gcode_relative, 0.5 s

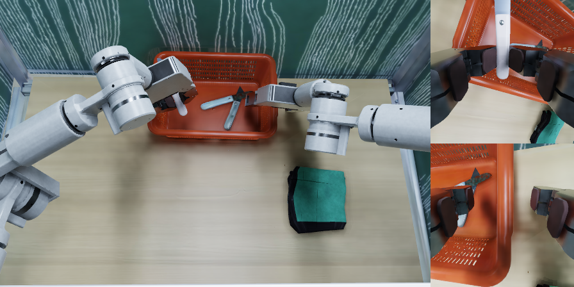R 689 -198 69, 43 13 -89, -8 -98 -19, 101. L 652 54 157, 33 -17 -93, 28 -92 28, 20. Camera 64 -37 1216, 40 0 -92, -1 -100 0

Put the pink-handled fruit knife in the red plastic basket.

T1 G91 G1 X0.0 Y0.0 Z0.0 A0.0 B0.0 C0.0 S100.9
T2 G91 G1 X19.8 Y-53.5 Z-110.3 A3.4 B-5.2 C-17.9 S19.8
